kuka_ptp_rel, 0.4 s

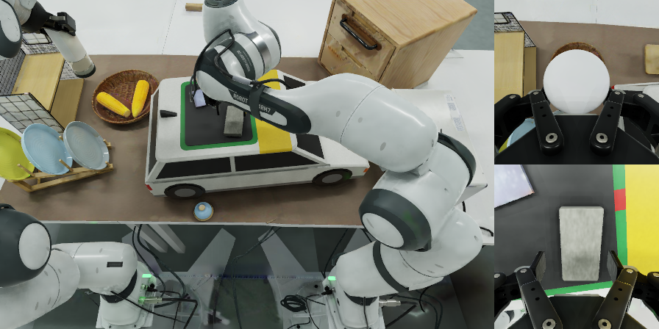R joints 8 3 35 -95 -1 98 47, 416 18 287, 0 0 -100, -6 -100 0, 71. L joints 1 -22 7 -111 -4 123 8, 556 471 451, 57 3 -82, 5 -100 -1, 62. Camera -130 -46 979, 48 2 -88, 1 -100 -2

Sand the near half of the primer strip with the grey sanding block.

R: PTP_REL {A1 0.05, A2 0.25, A3 0.03, A4 0.17, A5 -0.08, A6 -0.02, A7 0.08}
R: GRIP(72.1)
L: PTP_REL {A1 -0.35, A2 -0.01, A3 0.32, A4 -0.12, A5 0.15, A6 0.07, A7 -0.11}
L: GRIP(21.8)
